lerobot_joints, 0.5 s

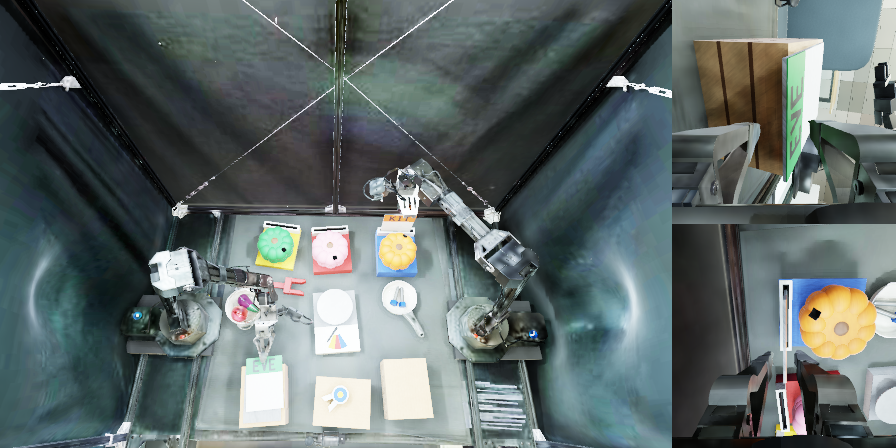R joints -53 11 -13 1 90 -52, 330 -211 232, 2 2 -100, -100 0 -2, 19. L joints 22 13 47 -67 79 61, -103 204 95, -93 -9 -35, -34 -4 94, 37. Camera -227 4 1244, 44 0 -90, 1 -100 1
{"right_j1.pos": -53.2, "right_j2.pos": 11.1, "right_j3.pos": -13.2, "right_j4.pos": 1.1, "right_j5.pos": 90.1, "right_j6.pos": -52.1, "right_grip.pos": 29, "left_j1.pos": 21.5, "left_j2.pos": 13.2, "left_j3.pos": 46.8, "left_j4.pos": -66.6, "left_j5.pos": 79.0, "left_j6.pos": 60.9, "left_grip.pos": 58}

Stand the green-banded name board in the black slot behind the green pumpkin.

{"right_j1.pos": -53.2, "right_j2.pos": 11.1, "right_j3.pos": -13.2, "right_j4.pos": 1.1, "right_j5.pos": 90.1, "right_j6.pos": -52.1, "right_grip.pos": 31, "left_j1.pos": 22.4, "left_j2.pos": 15.9, "left_j3.pos": 47.4, "left_j4.pos": -69.0, "left_j5.pos": 82.5, "left_j6.pos": 63.9, "left_grip.pos": 0}
